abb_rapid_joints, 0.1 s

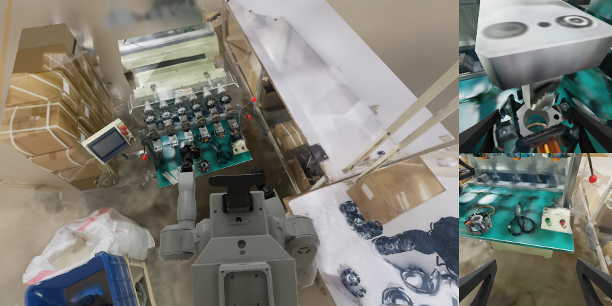R joints 23 -12 10 111 -3 -17 13, 475 -122 168, 85 40 -36, 42 -91 0, 89. L joints 1 6 1 -90 4 24 4, 676 249 172, 92 -6 -39, -6 -100 1, 81. Camera -122 39 1563, 47 -3 -88, -6 -100 0
T_ROB_R: MoveAbsJ [22.7,-12.5,9.5,111.1,-3.3,-17.0,12.5], vmax, fine, tool0;
T_ROB_R: g_MoveTo 89.5;
T_ROB_L: MoveAbsJ [1.0,5.5,0.8,-89.8,4.4,24.1,4.1], vmax, fine, tool0;
T_ROB_L: g_MoveTo 81.0;

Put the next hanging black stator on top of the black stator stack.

T_ROB_R: MoveAbsJ [19.1,-13.8,12.2,106.7,-3.0,-14.7,16.2], vmax, fine, tool0;
T_ROB_R: g_MoveTo 89.2;
T_ROB_L: MoveAbsJ [-2.7,5.9,0.6,-91.4,4.5,19.9,5.1], vmax, fine, tool0;
T_ROB_L: g_MoveTo 40.8;
